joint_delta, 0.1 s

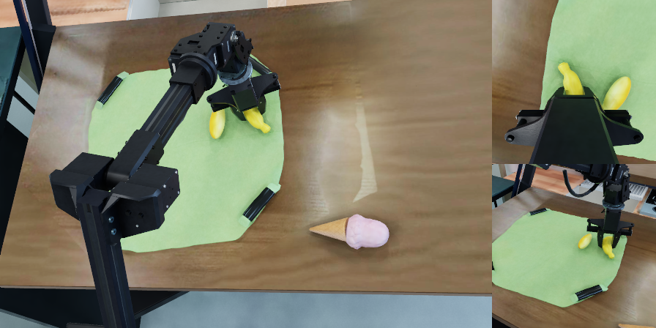R joints -9 34 -12 0 70 149, 401 -70 20, 1 0 -100, -37 93 0, 23. Camera -9 -261 730, 40 23 -89, 11 -97 -21

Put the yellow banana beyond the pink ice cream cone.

R500477473500553500495
